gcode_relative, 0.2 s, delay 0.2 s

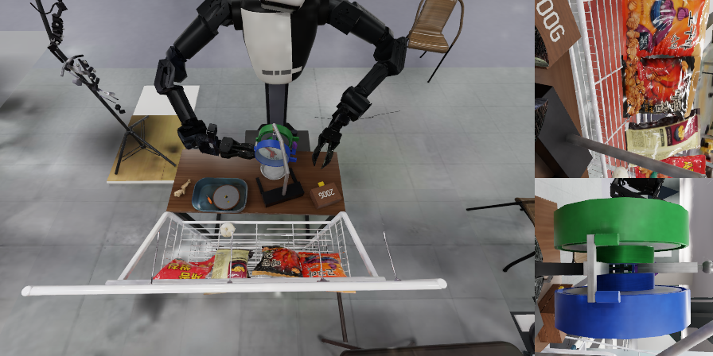R 427 -105 174, 19 98 -5, 98 -19 1, 11. L 486 166 149, 82 -42 -39, -40 -91 14, 27. Camera 955 -73 953, -46 1 -89, 3 100 0

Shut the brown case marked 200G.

T1 G91 G1 X0.0 Y0.0 Z0.0 A0.0 B0.0 C0.0 S0.0
T2 G91 G1 X-6.8 Y-9.0 Z7.9 A-2.0 B-3.7 C-11.4 S41.6
